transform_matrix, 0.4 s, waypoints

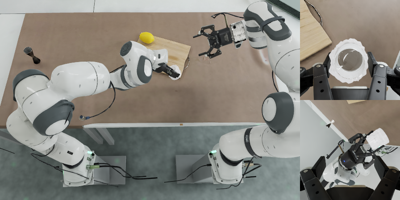R 449 -215 281, -6 90 -43, -67 -35 -65, 88. L 377 -119 161, 10 -65 -75, -78 -52 35, 59. Camera -194 20 1148, 39 -1 -92, -2 -100 1
right matrix: 0.740 -0.670 -0.059 0.449 -0.249 -0.355 0.901 -0.215 -0.625 -0.652 -0.430 0.281; gripper: 0.088
left matrix: 0.617 -0.781 0.100 0.377 -0.551 -0.519 -0.654 -0.119 0.562 0.348 -0.750 0.161; gripper: 0.059

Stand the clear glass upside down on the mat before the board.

right matrix: 0.890 -0.426 -0.165 0.491 -0.252 -0.759 0.600 -0.269 -0.381 -0.492 -0.783 0.294
left matrix: 0.495 -0.842 0.213 0.367 -0.790 -0.539 -0.293 -0.166 0.361 -0.024 -0.932 0.095; gripper: 0.019
